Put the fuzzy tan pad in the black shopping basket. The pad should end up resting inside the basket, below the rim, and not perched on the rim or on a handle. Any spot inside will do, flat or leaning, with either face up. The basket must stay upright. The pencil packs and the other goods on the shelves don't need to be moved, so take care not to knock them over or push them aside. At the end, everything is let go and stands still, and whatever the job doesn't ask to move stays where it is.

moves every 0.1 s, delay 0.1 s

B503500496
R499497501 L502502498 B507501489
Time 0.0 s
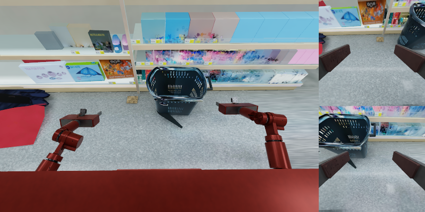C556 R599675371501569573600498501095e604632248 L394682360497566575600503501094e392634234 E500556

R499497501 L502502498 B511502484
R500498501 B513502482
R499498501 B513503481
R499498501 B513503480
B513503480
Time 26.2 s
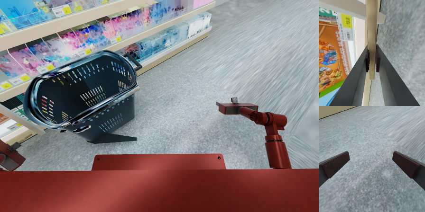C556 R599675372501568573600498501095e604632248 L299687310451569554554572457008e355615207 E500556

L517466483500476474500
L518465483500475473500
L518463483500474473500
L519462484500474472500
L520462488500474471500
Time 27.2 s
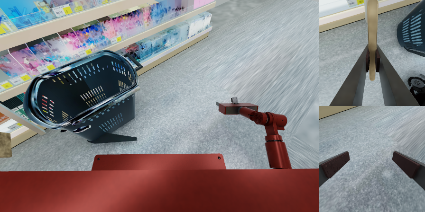C556 R599675372501568573600498501095e604632248 L321643297502596526591488539008e335595219 E500556

L533432528495496497500
L532435532496497498500
L531438531496497498500
L529440529495496497500
L527444527496496498500
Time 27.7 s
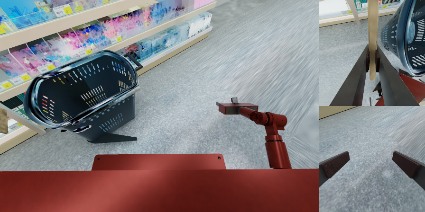C556 R599675372501568573600498501095e604632248 L339608313507598517586485549008e323562241 E500556

L524448524496496499500
L522454521496497498500
L521459520497497498500
L518467517497497499500
L516472515497498499500
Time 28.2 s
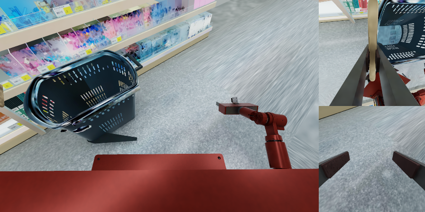C556 R599675372501568573600498500095e604632248 L352582325511599512582485556008e333514250 E500556

L509486508
L502498501
hold
hold
hold
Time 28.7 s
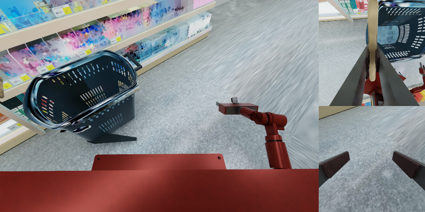C556 R599675372501568573600498500095e604632248 L355576328511599510581485557008e339508256 E500556

L507511505
L514522510501499499500
L519532513501499498500
L522537515501499498500
L526543518501499498500
L529547520502499498500
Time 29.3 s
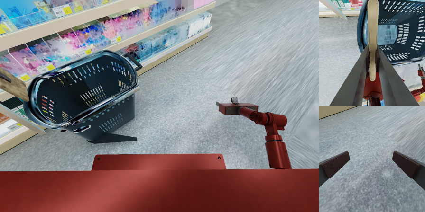C556 R599675372501568573600498500095e604632248 L365591335514598512579482558008e339511261 E500556

L531551521502498498500
L533554522502498497500
L535558523501499497500
L536560524501499497500
L537561524502498497500
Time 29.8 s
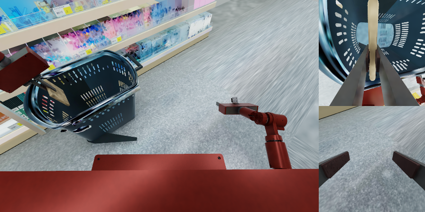C556 R599675372501568573600498500095e604632248 L383620348519597516576475559008e346519278 E500556

L538563524502498497500
L538563524502498497500
L538562524502498497500
L538561523501499497500
L538561522501499497500
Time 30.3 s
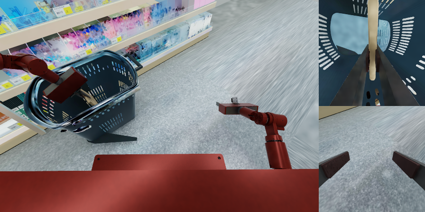C556 R599675372501568573600498500095e604632248 L403652363524595522572468561008e361537299 E500556

L536558521502498498500
L534556520501498498500
L526548515501499498500
L518544507
L510534504
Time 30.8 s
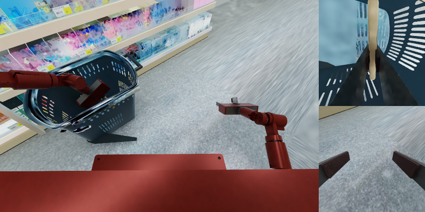C556 R599675372501568573600498500095e604632248 L419680375527593526569463562008e378564307 E500556

L506527500
L503520501
L503516500
L501509499
L500503499
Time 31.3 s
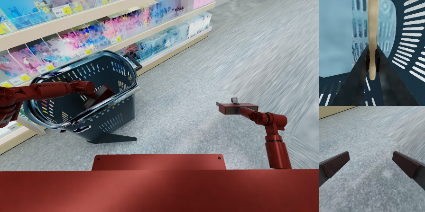C556 R599675372501568573600498500095e604632248 L422691376527593526569462562008e384578306 E500556

hold
hold
hold
L500501500500500499540
L500501500500500499540
L500501500500500500540
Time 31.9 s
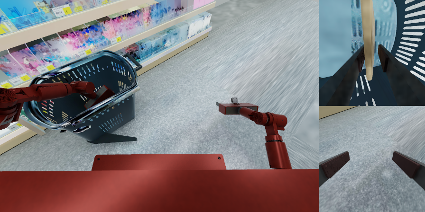C556 R599675372501568573600498500095e604632248 L422692376528593526569462562034e384579305 E500556

L501500500500500500532
L500500500500500500516
hold
hold
hold
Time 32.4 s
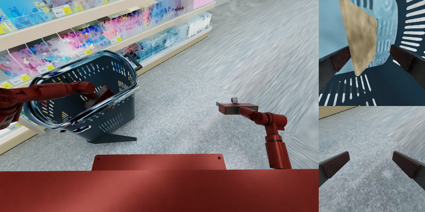C556 R599675372501568573600498500095e604632248 L422692375528593526569462562075e384578305 E500556

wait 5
L499492499
L498484498
L496477499
L495473498
L485461492500501501500
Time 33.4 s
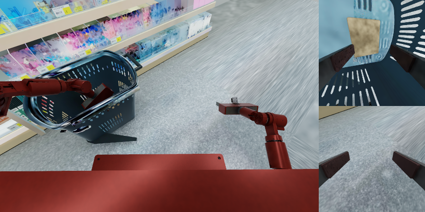C556 R599675372501568573600498500095e604632248 L421685374528593525569463562075e379569306 E500556

L476451485499501502500
L467443482499502503500
L462440478498502503500
L460437477498501503500
L460436475499502503500
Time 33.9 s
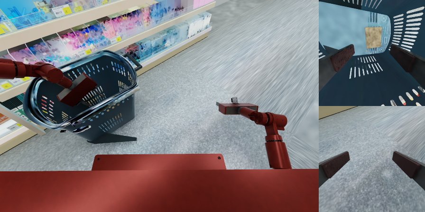C556 R599675372501568573600498500095e604632248 L406657363524595521572468561075e361543300 E500556

L460436475499502503500
L460436475498502503500
L461437475498502503500
L463439476498501503500
L465443477499501502500
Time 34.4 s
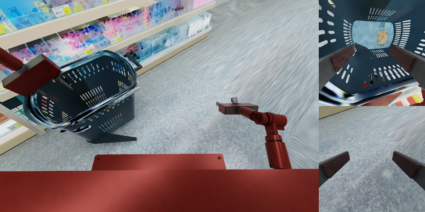C556 R599675372501568573600498500095e604632248 L384622348518597516577476560075e343525280 E500556

L467446478499502502500
L470452480498502502500
L474456482499501502500
L478464485499501502500
L482470488
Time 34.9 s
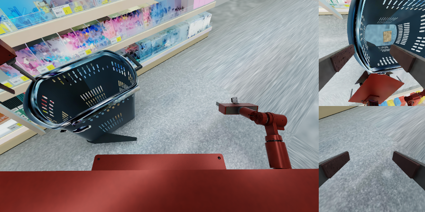C556 R599675372501568573600498500095e604632248 L367596337514598512579481558075e336519264 E500556

L491485494
L498497499
hold
hold
hold
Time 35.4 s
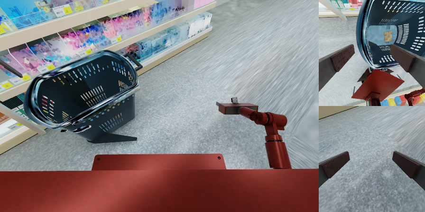C556 R599675372501568573600498500095e604632248 L364590334514598512580482558075e335517261 E500556

hold
hold
hold
hold
hold
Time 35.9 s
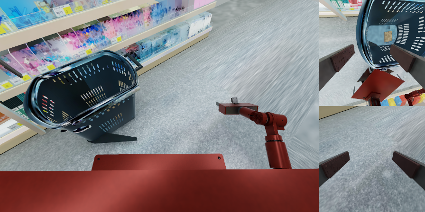C556 R599675372501568573600498500095e604632248 L364590334514598512580482558075e335517261 E500556

hold
hold
hold
hold
hold
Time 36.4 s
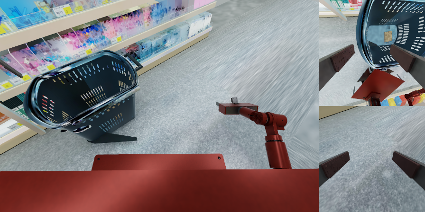C556 R599675372501568573600498500095e604632248 L364590334514598512580482558075e335517261 E500556

done
